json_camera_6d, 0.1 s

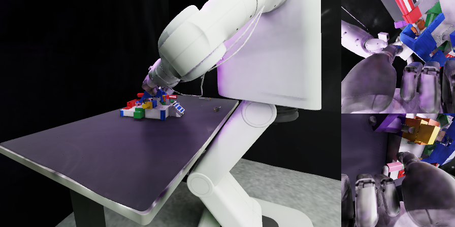R -94 -94 1056, 5 96 -28, 67 -24 -71, 32, tips -40 -74 200, -36 -113 198, -18 -75 99, 1 -78 90, 19 -87 80. L -60 -140 889, 27 27 92, -96 7 27, 17, tips -41 83 194, -40 109 195, -17 75 101, 3 76 93, 21 82 84. Camera 243, 0 -97 -26
{"right": {"position": [-0.094, -0.094, 1.056], "rotation": [0.744, 0.149, 0.651, 0.666, -0.244, -0.705], "gripper": 0.032, "thumb": [-0.040, -0.074, 0.200], "index": [-0.036, -0.113, 0.198], "middle": [-0.018, -0.075, 0.099], "ring": [0.001, -0.078, 0.090], "little": [0.019, -0.087, 0.080]}, "left": {"position": [-0.060, -0.140, 0.889], "rotation": [-0.011, 0.959, -0.282, -0.962, 0.067, 0.266], "gripper": 0.017, "thumb": [-0.041, 0.083, 0.194], "index": [-0.040, 0.109, 0.195], "middle": [-0.017, 0.075, 0.101], "ring": [0.003, 0.076, 0.093], "little": [0.021, 0.082, 0.084]}}

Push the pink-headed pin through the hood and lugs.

{"right": {"position": [-0.097, -0.092, 1.045], "rotation": [0.735, 0.165, 0.658, 0.676, -0.254, -0.692], "gripper": 0.034, "thumb": [-0.040, -0.074, 0.200], "index": [-0.036, -0.113, 0.198], "middle": [-0.018, -0.075, 0.099], "ring": [0.001, -0.078, 0.090], "little": [0.019, -0.087, 0.080]}, "left": {"position": [-0.060, -0.140, 0.889], "rotation": [-0.009, 0.959, -0.284, -0.962, 0.069, 0.265], "gripper": 0.000, "thumb": [-0.041, 0.083, 0.195], "index": [-0.040, 0.109, 0.195], "middle": [-0.017, 0.075, 0.101], "ring": [0.003, 0.076, 0.093], "little": [0.021, 0.082, 0.084]}}
